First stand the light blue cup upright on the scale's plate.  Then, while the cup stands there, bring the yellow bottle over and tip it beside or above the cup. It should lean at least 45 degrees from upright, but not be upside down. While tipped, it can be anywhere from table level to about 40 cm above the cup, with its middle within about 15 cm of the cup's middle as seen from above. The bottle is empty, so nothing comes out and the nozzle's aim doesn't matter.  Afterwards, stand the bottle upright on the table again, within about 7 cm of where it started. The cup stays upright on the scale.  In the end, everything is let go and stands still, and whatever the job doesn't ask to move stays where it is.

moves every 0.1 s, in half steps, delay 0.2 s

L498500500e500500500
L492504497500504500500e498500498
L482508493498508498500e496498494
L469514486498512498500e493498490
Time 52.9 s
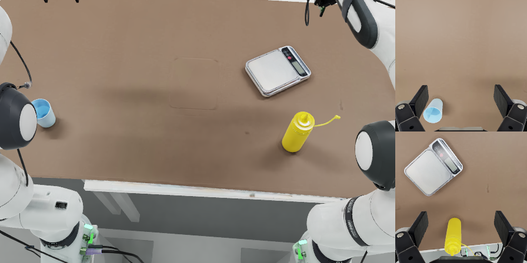C564 R600707435503600503598498480088e600653314 L405712457500600508600500498088e399656332

L455518481498518496500e491496485
L444522474498522494500e488494477
L439526464497526492500e486492469
L435528456499530490500e483490461
L430530449501532486500e481490451
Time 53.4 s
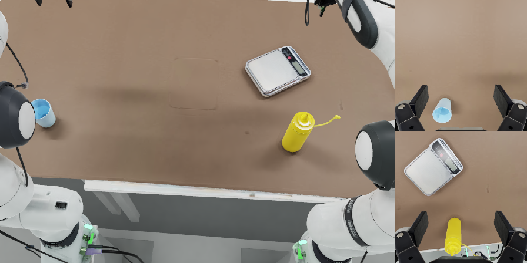C564 R600707435503600503598498480088e600653314 L398716455500600505599500490088e398656332

L428534441501534484500e478490445
L427538435503536482500e476490441
L431542430505540480500e476490437
L437544426507542478500e474490436
L441548422510542477500e473492432
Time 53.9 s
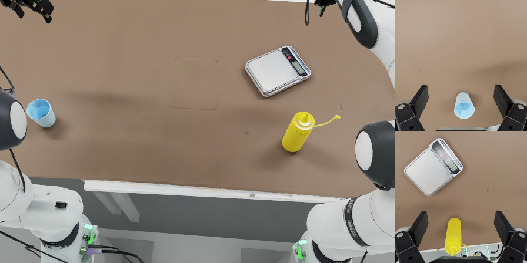C564 R600707435503600503598498480088e600653314 L382723447507600501595494470088e395655328

L444550420512544475500e473494430
L452554415516544473500e471494428
L458556413518544471500e471496428
L466558414520544471500e469498426
L474558414524542470500e469500426
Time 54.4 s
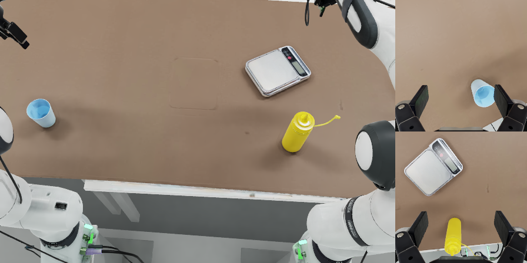C564 R600707435503600503598498480088e600653314 L366734433519598500582484445088e390654320

L484556417526542470500e469502426
L495556420530540470500e469504426
L503554424532538470500e469506426
L511552429534536470500e469508428
L518548435534534472500e469510428
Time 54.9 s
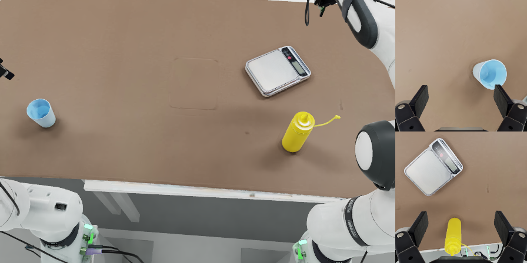C564 R600707435503600503598498480088e600653314 L357746417535594502561479424088e386654311

L522544440536532472500e469512430
L529538448536528473500e469512434
L531534454536526475500e472514436
L533528462535522478500e474514438
L536522470533518480500e476514441
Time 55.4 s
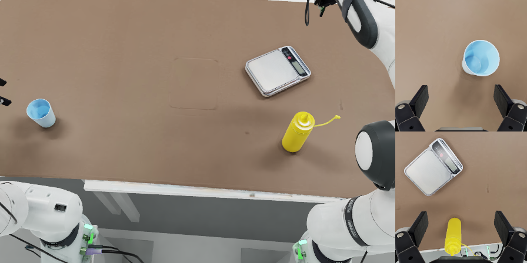C564 R600707435503600503598498480088e600653314 L357758404550586507540484410088e381655304

L535516478531516482500e478514445
L533512484529512484500e481514451
L529506490525508486500e483512457
L524500498519504489500e485510463
L520492505516502493500e488510467
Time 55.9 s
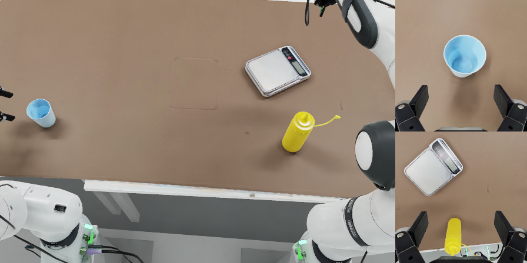C564 R600707435503600503598498480088e600653314 L360764397559580511527493404088e379656299

L517488509514500493500
L515488511514500495500
L513488509512500495500
L513490509512500495500
L511490507510498495500
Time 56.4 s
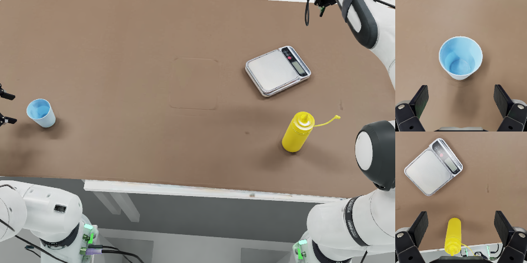C564 R600707435503600503598498480088e600653314 L361765396560579513526496403088e378657297

L508492503508498495500
L504496502
hold
hold
hold
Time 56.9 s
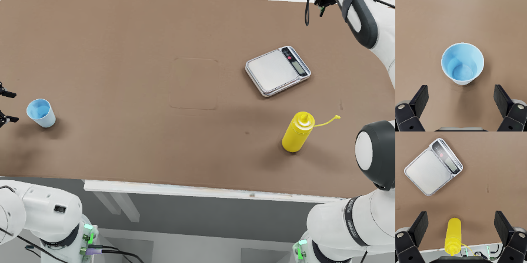C564 R600707435503600503598498480088e600653314 L363763396562576517526500403088e377658294

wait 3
L496502500
L496502500
L496502500
L496502500
L504512500
L512522499
L520536501
L526548500
L532550504
L536548504
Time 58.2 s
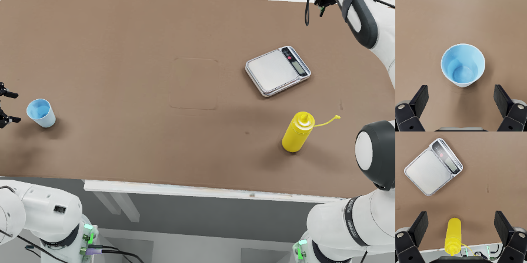C564 R600707435503600503598498480088e600653314 L364765397562576518527501404088e377658294

L541540507
L543534507
L543524509
L541518507
L537514508
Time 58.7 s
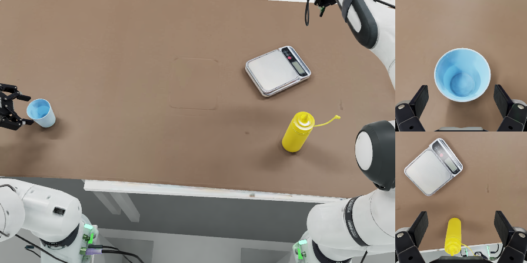C564 R600707435503600503598498480088e600653314 L371772399562576518527500404088e376657297

L532510506
L528508504
L526506504
L520504503
L516502501
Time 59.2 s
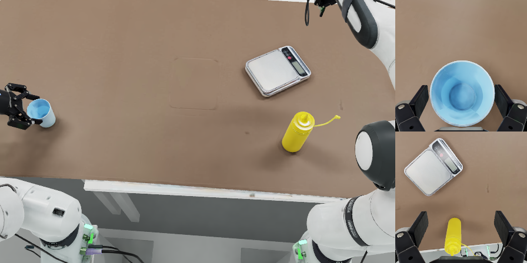C564 R600707435503600503598498480088e600653314 L377774400562576517526501403088e376657298

L512500501
L510500499
L510500499
L510500499
L510500501498498500460
L508498501498498500460
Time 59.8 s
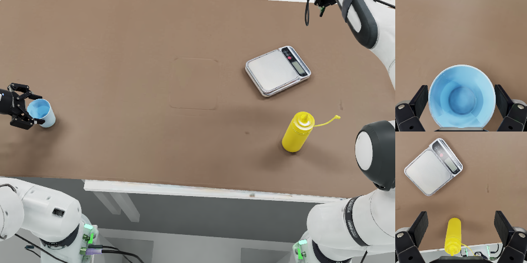C564 R600707435503600503598498480088e600653314 L378775400562576517525501403088e377657298

L504498500500500500460
L502498500500500500460
L500484498500500500460
L500470500500500500460
L504444500
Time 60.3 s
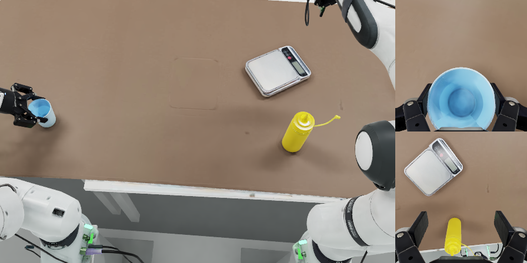C564 R600707435503600503598498480088e600653314 L379775401562577516526500403077e377657298

L502420498
L506406496
L507404489
L501430486
L495456482
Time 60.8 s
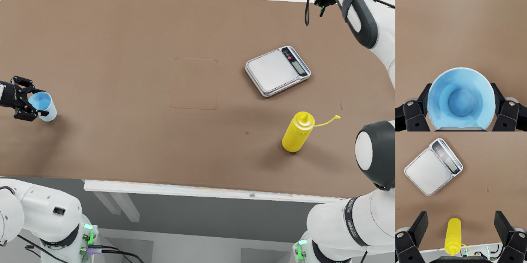C564 R600707435503600503598498480088e600653314 L383766403562576517527500404077e378657293

L489480479
L487492479496504502490
L487496479496504504490
L487496479496504504490
L489494485
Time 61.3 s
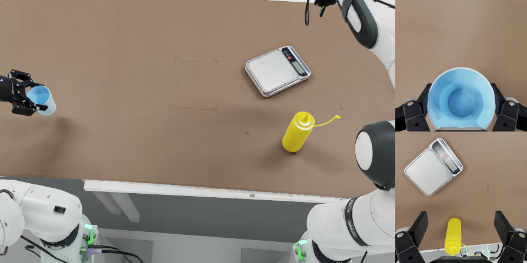C564 R600707435503600503598498480088e600653314 L384760403563575519528501404077e378659288

L491490491
L496492496
L500494500
hold
hold
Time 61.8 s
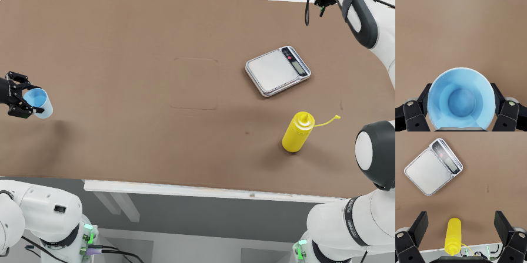C564 R600707435503600503598498480088e600653314 L382759401562577517526500404077e378659286

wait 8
R493504488502502500500 L512502503
R487508479504502498500 L526502506
R469518460510506493500 L553500512
R454522443515510489500 L577500519
R443526430523516484500 L596498524
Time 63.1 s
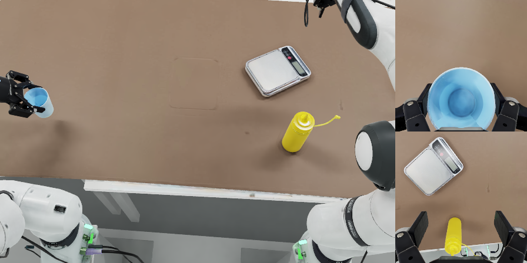C564 R599708435503600503598498480088e600653313 L384759401562577516526500403077e378659286

R440528420527518480500 L608496529504498496490
R442530416531520478500 L612492529506496494490
R446532417532520476500 L610492529505496492490
R451536421532520476500 L608492527507496491490
R453536425532520476500 L608492525506496494490
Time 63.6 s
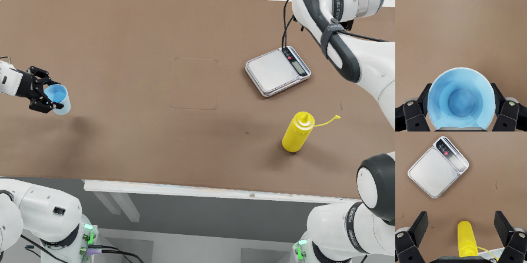C564 R587713426512598514595493470088e597651299 L399759404560579513524498403077e379659287

R455536429534522476500 L608494525506494494490
R457536431535522478500 L608494525506494494490
R459534433535520478500 L606494523506496494490
R461534432535520478500 L604498523504496494490
R465532432534520476500 L604500523502496494490
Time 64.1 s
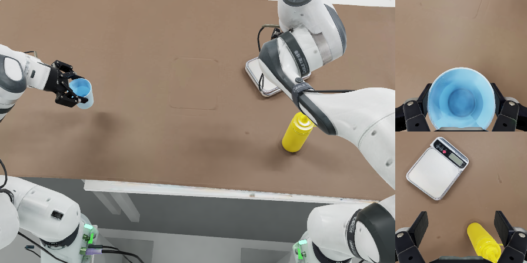C564 R574721414527592528589487456088e593653282 L417758409560579514524499403077e378658290

R467532434536520475500 L602504525502496494490
R471532434536520475500 L600510527500496496490
R476530437537520477500 L598514531
R482530437537520477500 L599514535
R488530439538520475500 L599510539
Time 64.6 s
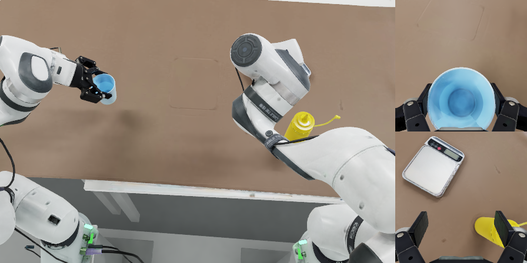C564 R562730401543582538580485442088e589656271 L436755411562577515524500403077e378657294

R494530438538522473500 L601510541
R498530436536522473500 L601510541
R504528436536524473500 L601512541
R506526437536522473500 L601514541
R512528439538522473500 L601514541
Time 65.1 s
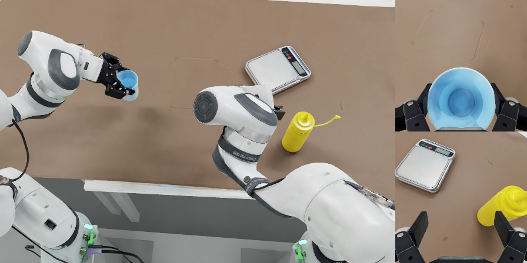C564 R555741387557569545571487430088e583660263 L454755415562577515524500403077e382655303

R516530441538522473500 L601514541
R524532444538522473500 L601514541
R531534448538522473500 L601514543
R539540455534520476500 L603516543
R547546461533520478500 L603516543
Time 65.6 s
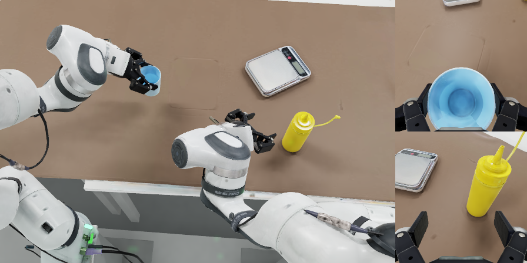C564 R554751373571551548559492420088e576665259 L471754419562577515523500403077e390653312

R557548476525516484500 L605518541
R561550486519512489500 L605518541500494500490
R556538500514508493500 L605518541500494500490
R545530513510504497500 L605518541500494500490
R527516516510502499500 L605520541502494498490
